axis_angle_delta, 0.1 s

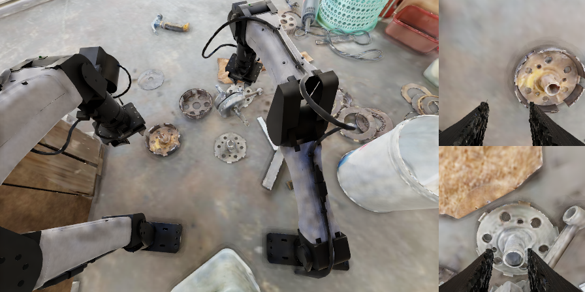R 505 -27 55, 15 3 -99, -34 -93 -8, 34. L 253 271 108, 6 10 -99, 66 -75 -3, 42. Camera 57 -4 554, 38 6 -92, 8 -100 -3

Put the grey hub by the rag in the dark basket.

right position: -0.4 -0.1 -1.5; rotation: -0.69 0.71 -0.18 2.5; gripper: 3.3
left position: -0.2 -0.1 1.2; rotation: 0.18 -0.83 -0.52 1.7; gripper: 4.2
